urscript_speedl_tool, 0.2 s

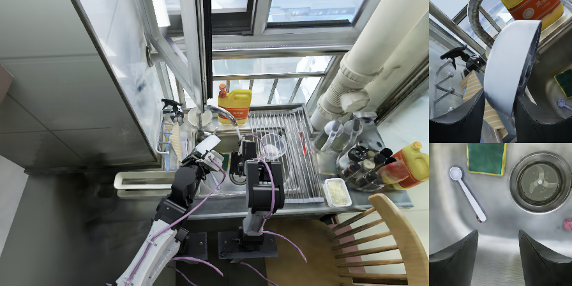R 94 1024 440, -21 85 49, 97 25 -1, 45. L -60 738 385, 28 14 95, 78 55 -31, 29. Camera 982, 0 87 50, 100 0 0

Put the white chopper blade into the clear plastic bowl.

speedl(in_tool([-0.032, 0.044, 0.126, -0.28, -0.16, -0.29]), a=5) # right
rq_move(145) # right
speedl(in_tool([-0.002, -0.010, -0.002, -0.05, 0.03, 0.33]), a=5) # left
rq_move(201) # left
